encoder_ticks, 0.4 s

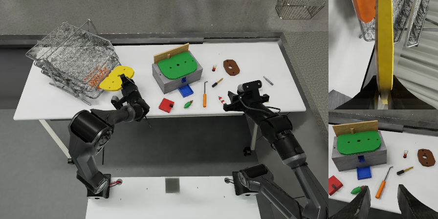R joints 16 45 -41 -2 30 2, 261 -228 285, 85 20 -48, 23 -97 1, 32. L joints -36 103 -49 -77 -54 -62, 418 194 162, 90 33 -30, 20 31 93, 12. Camera -141 47 895, 49 -2 -87, -3 -100 1
2227,2555,1580,2026,2385,2072,32,1633,3222,1488,1173,1430,1348,12

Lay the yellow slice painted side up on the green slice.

2227,2555,1579,2026,2385,2072,32,1539,3217,1472,1197,1415,1385,0
